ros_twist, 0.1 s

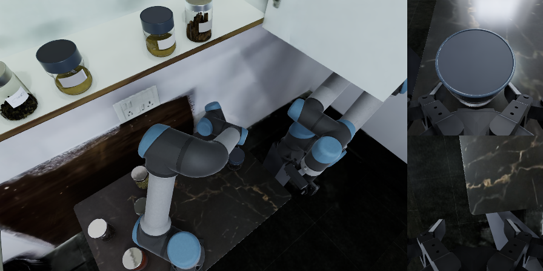R -134 -109 238, 1 1 -100, 97 -25 0, 85. L 183 -96 59, -64 9 -76, 14 99 0, 85. Camera -127 409 1151, 39 -37 -84, -69 -72 0

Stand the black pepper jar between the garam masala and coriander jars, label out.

right_twist: {linear: {x: 0.000, y: 0.000, z: 0.000}, angular: {x: 0.00, y: 0.00, z: 0.00}}
right_gripper: {position: 0.085}
left_twist: {linear: {x: -0.014, y: -0.001, z: -0.001}, angular: {x: 0.00, y: 0.00, z: 0.00}}
left_gripper: {position: 0.085}
